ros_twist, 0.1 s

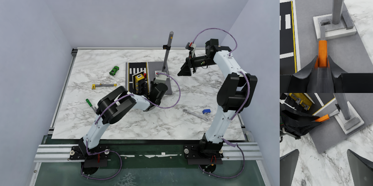R 429 -210 156, 22 83 -51, 83 -43 -35, 85. L 414 -80 45, 95 -16 -25, -17 -99 -1, 16. Camera -108 40 840, 49 -1 -87, -1 -100 0

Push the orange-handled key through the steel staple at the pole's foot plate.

right_twist: {linear: {x: 0.067, y: -0.003, z: -0.086}, angular: {x: 0.12, y: -1.05, z: 0.35}}
right_gripper: {position: 0.086}
left_twist: {linear: {x: 0.000, y: 0.000, z: 0.000}, angular: {x: 0.00, y: 0.00, z: 0.00}}
left_gripper: {position: 0.000}
